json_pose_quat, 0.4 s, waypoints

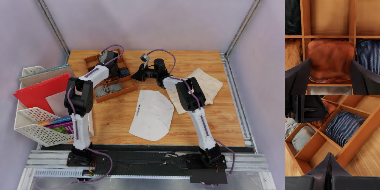R 492 88 66, 25 95 -17, 84 -30 -46, 0. L 507 232 60, 62 26 -74, 37 -93 -1, 59. Camera -173 6 958, 51 2 -86, 2 -100 -1
{"right": {"position": [0.492, 0.088, 0.066], "rotation": [0.504, -0.699, -0.308, -0.403], "gripper": 0.000}, "left": {"position": [0.507, 0.232, 0.060], "rotation": [0.072, -0.917, -0.177, -0.350], "gripper": 0.059}}

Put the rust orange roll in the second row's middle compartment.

{"right": {"position": [0.490, 0.087, 0.051], "rotation": [0.492, -0.715, -0.303, -0.393]}, "left": {"position": [0.505, 0.234, 0.053], "rotation": [0.070, -0.919, -0.178, -0.344], "gripper": 0.048}}
